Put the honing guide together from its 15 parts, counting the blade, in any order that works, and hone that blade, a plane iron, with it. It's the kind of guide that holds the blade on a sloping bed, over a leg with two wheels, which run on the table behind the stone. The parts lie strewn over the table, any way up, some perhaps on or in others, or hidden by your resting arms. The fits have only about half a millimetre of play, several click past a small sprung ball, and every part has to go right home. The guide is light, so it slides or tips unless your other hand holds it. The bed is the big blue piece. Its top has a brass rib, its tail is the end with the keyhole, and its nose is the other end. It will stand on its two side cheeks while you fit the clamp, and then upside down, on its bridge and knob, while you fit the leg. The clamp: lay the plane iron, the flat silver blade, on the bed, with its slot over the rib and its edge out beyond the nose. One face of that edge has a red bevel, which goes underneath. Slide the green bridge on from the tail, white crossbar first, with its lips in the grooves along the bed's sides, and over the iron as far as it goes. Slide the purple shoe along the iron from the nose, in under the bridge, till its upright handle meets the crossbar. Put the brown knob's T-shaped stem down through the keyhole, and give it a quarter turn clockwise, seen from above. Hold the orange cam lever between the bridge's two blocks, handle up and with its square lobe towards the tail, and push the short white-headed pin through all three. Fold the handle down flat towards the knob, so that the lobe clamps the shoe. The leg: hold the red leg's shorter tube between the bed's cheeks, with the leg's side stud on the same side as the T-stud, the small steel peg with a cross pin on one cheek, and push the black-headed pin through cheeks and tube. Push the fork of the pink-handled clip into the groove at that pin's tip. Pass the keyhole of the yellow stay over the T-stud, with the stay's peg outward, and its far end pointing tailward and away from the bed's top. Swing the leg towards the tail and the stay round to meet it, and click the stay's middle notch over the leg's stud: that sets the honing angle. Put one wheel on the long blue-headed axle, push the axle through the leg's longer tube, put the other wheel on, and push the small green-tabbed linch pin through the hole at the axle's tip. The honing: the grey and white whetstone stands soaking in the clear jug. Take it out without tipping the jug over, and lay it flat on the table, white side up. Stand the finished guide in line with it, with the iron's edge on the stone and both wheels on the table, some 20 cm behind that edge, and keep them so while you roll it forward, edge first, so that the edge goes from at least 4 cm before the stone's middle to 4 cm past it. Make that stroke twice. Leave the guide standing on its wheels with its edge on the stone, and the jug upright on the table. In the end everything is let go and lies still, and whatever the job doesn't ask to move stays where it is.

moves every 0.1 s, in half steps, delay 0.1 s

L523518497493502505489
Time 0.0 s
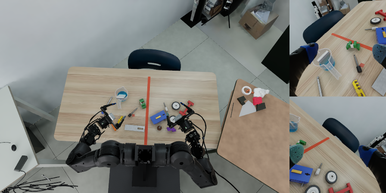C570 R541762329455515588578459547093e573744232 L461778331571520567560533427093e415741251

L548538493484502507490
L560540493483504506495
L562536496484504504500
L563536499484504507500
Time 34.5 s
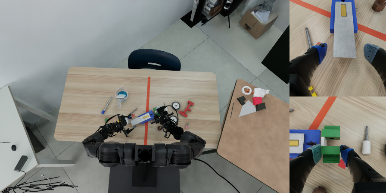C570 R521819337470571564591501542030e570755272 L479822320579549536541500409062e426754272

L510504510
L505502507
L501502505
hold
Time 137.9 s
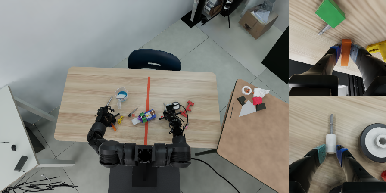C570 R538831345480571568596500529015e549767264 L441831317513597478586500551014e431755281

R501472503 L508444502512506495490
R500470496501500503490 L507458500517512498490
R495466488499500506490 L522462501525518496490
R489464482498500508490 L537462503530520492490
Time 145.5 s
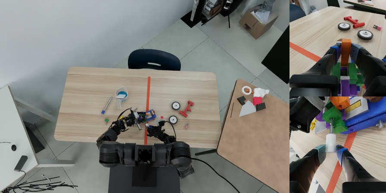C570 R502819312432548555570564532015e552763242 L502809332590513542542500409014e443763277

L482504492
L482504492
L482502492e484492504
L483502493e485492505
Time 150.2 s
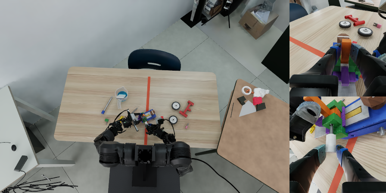C570 R501819315432548555570564531015e551764245 L498809330589512543543501410014e439761276

R495494520
R495494520
R495494520e504504516
R494494522e503504518
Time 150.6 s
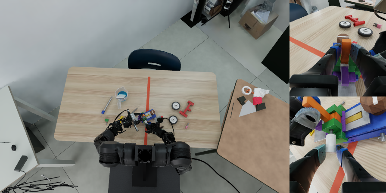C570 R499819317432548555570564531015e550765247 L498809330589512543544501410014e439761276

R496494519
R494494518
R493494519
R496494519
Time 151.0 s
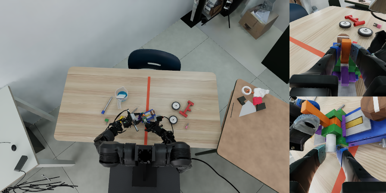C570 R498819320432548555570564532015e550766249 L498809330589512544544502410014e439761276

R496494514
R498494511
R498492511
R500492512
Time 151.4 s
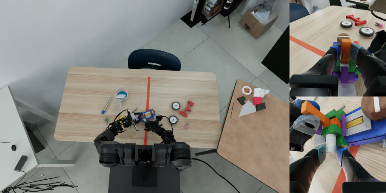C570 R498819320432548555570564532015e550766250 L497809331589513544544502410014e439761276

R500492512
R499494509
R501494510
R499494509
R499494506 L496498507501498498490
R498496503502500501490 L491496516503494499490
R500498504 L494496515503494499516
R501498503 L496496514503496499516
R501496503 L497496512503496499512
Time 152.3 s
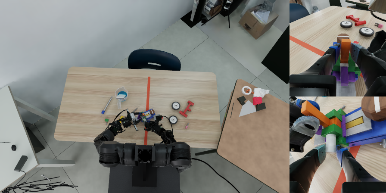C570 R498819321432548555570564532015e550766250 L497809331589512544544502410022e439761276

L496496514
L496496514504496500500
L497496512
L498496511
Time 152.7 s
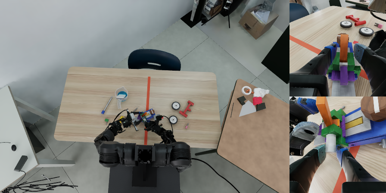C570 R498819321432548555570564532015e550766250 L497809331589512544544501410028e440761277

L498496508
L499498506
L486498488499500502500
L477498475497502501500
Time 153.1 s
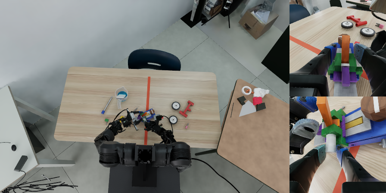C570 R498819321432548555570564531015e550766250 L497808331589511545545502410028e439761277

L470504469
L474510478496502502500
L479504484
L479500488
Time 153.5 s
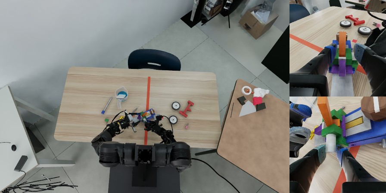C570 R498819321432548555570564531015e550766250 L493808328589512544544502410028e436760274

L478502485
L478502485
L480502486
L482502487
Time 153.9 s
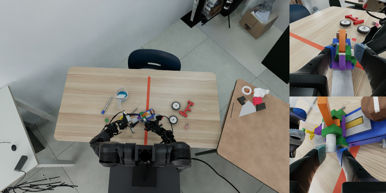C570 R498819321432548555570564531015e550766250 L490808327589512544544502410028e434759273

L482502487
L485502489
L492504491
L495504493
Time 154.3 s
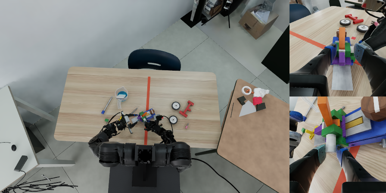C570 R498819321432548555570564531015e550766250 L488807326589512544544502410028e433759273

L497502494
L496502495
L496504495
L498502496
L499500497
L497502498
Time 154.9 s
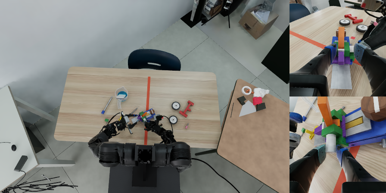C570 R498819321432548555570564531015e550766250 L488808325589512544544502410028e432759272

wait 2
L501500503e500500500
L499502509499496502500e502500501
L502502517500492504500e503502499
L500502528501488505500e503502499
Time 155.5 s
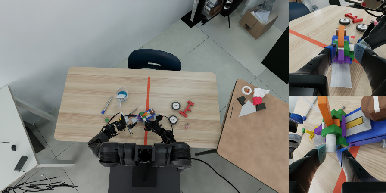C570 R498819321432548555570564531015e550766250 L488808326589513544544501410028e432759272

L501502535501484505500e504502500
L499504541499480509500e506504501
L500500548498478508500e507504500
L497500554496474507500e509506501
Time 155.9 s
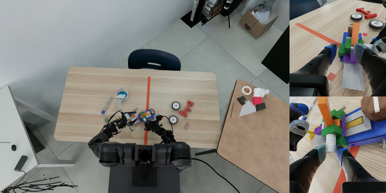C570 R498819321432548555570564531015e550766250 L486810333582520554555504416028e433759272

L492504553492470509500e509506501
L490502554489470507500e509506501
L486502552487468506500e511506502
L480506551483464506500e512506500
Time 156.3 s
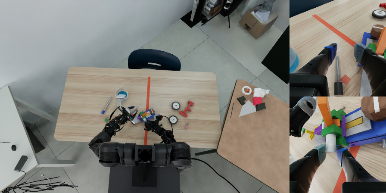C570 R498819321432548555570564531015e550766250 L482811344566530569571504430028e434760272

L482506543478466501500e512506500
L482506536473466498500e512506500
L482510527470466496500e512506500
L485508519467466493500e512506500
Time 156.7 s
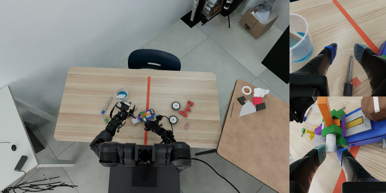C570 R498819321432548555570564531015e550766250 L477814352546545576586496450028e435760272

L490510506462470490500e513506498
L498508496461472487500e513506498
L505508487458474485500e514506499
L516506479456480480500e513506501
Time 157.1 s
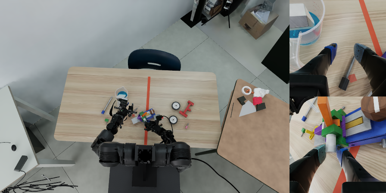C570 R498819321432548555570564531015e550766250 L473816353533564570594480474028e437761272

L524500475458482476500e513506501
L530494469458486476500e512506500
L537486464459490472500e512506500
L542480459461492471500e512506500
